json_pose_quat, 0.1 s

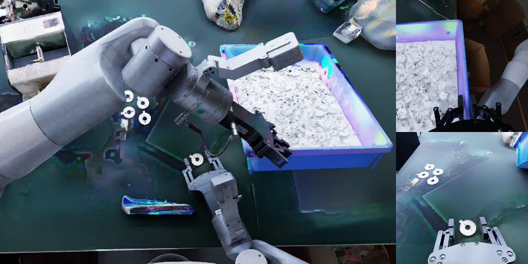R 278 -60 13, 87 34 -36, 36 -93 0, 42. L 262 -180 260, -38 -78 -49, -79 -1 62, 10. Camera 152 2 899, 21 -7 -97, -3 -100 6
{"right": {"position": [0.278, -0.060, 0.013], "rotation": [0.105, -0.812, -0.150, -0.554], "gripper": 0.042}, "left": {"position": [0.262, -0.180, 0.260], "rotation": [0.496, 0.707, -0.497, 0.084], "gripper": 0.010}}

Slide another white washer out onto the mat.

{"right": {"position": [0.264, -0.072, 0.026], "rotation": [0.105, -0.812, -0.151, -0.554], "gripper": 0.044}, "left": {"position": [0.261, -0.180, 0.260], "rotation": [0.497, 0.706, -0.498, 0.083], "gripper": 0.000}}
